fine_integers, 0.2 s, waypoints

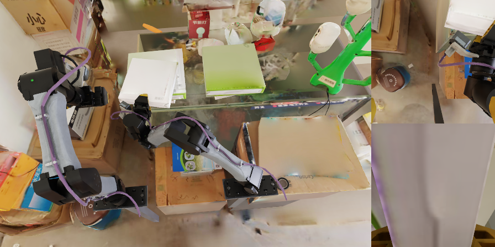R 402 143 101, 97 -24 0, 0 1 100, 36. L 274 303 296, 43 -3 -90, 0 -100 3, 93. Camera -168 -7 896, 47 -2 -88, -8 -100 -2
40193,14338,10146,13095,10300,10193,3556,27406,30253,29632,30346,166,6930,9300

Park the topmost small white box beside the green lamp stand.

40275,14695,12513,12784,10305,10362,0,27403,30246,29641,30343,161,6935,9300
